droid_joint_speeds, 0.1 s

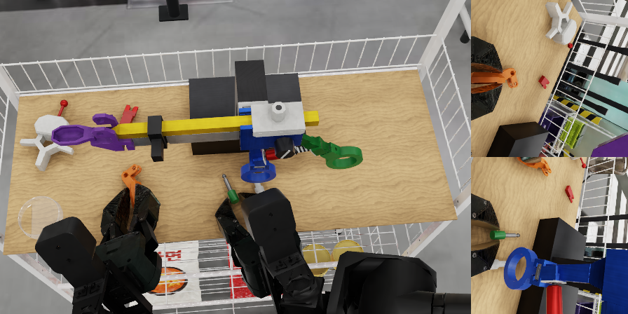R joints -56 -28 105 -93 -85 -5 -51, 521 15 24, 77 25 -58, 32 -95 1, 15. L joints -1 29 -35 -101 58 3 40, 541 164 36, 89 -1 -46, 17 -92 34, 14. Camera 239 38 774, 43 -3 -90, -8 -100 0

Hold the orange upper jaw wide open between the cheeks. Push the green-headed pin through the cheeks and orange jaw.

[0.00, -0.02, 0.00, 0.01, 0.01, -0.03, 0.08, 1.00, -0.01, -0.02, 0.00, 0.01, -0.02, 0.00, 0.03, 1.00]
